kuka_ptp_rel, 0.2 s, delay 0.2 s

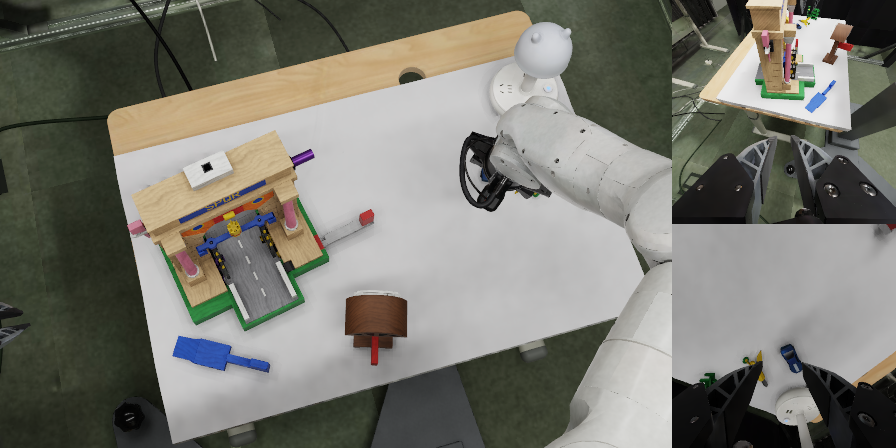R joints -5 -40 -46 -67 -10 -11 31, 462 -415 113, 19 -10 -98, 76 65 8, 48. L joints 55 -18 -36 -77 -29 -2 -63, 391 328 222, 15 -61 -78, -97 -24 0, 17. Camera 83 -37 1230, 31 -8 -95, -26 -96 0

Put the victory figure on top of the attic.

R: PTP_REL {A1 -1.07, A2 -1.80, A3 -2.06, A4 3.71, A5 -4.08, A6 -2.25, A7 -1.79}
R: GRIP(49.1)
L: GRIP(17.7)
